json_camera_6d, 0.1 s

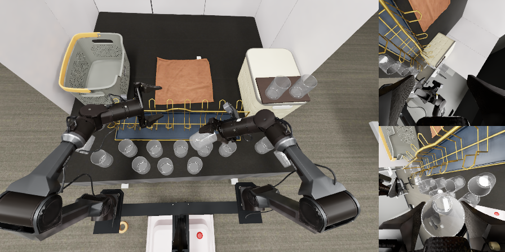R 72 32 661, -75 21 63, 64 46 61, 67. L -113 -87 621, 80 -28 53, 3 -87 -50, 100. Camera 850, 4 -40 -92
{"right": {"position": [0.072, 0.032, 0.661], "rotation": [0.166, -0.861, 0.481, 0.644, 0.464, 0.609], "gripper": 0.067}, "left": {"position": [-0.113, -0.087, 0.621], "rotation": [-0.602, -0.411, 0.685, 0.025, -0.866, -0.499], "gripper": 0.100}}

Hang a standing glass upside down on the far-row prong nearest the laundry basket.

{"right": {"position": [0.057, -0.003, 0.642], "rotation": [0.242, -0.764, 0.598, 0.472, 0.631, 0.615], "gripper": 0.056}, "left": {"position": [-0.113, -0.087, 0.621], "rotation": [-0.601, -0.411, 0.685, 0.025, -0.867, -0.498], "gripper": 0.100}}
